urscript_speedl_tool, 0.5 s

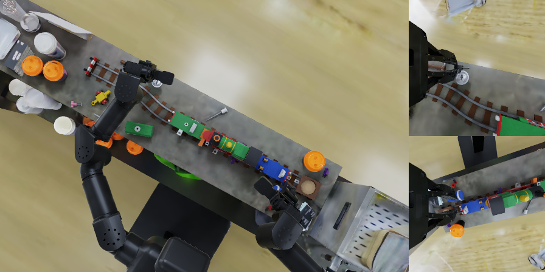R 295 1250 -110, 14 96 22, 67 -26 70, 28. L -228 1377 383, 7 97 22, -27 23 -93, 14. Camera 1438, 0 100 8, 100 0 0

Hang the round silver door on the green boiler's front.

speedl(in_tool([0.000, 0.000, 0.000, 0.00, 0.00, 0.00]), a=5) # right
rq_move(174) # right
speedl(in_tool([0.142, 0.150, -0.092, -0.14, 0.06, 0.47]), a=5) # left
rq_move(255) # left
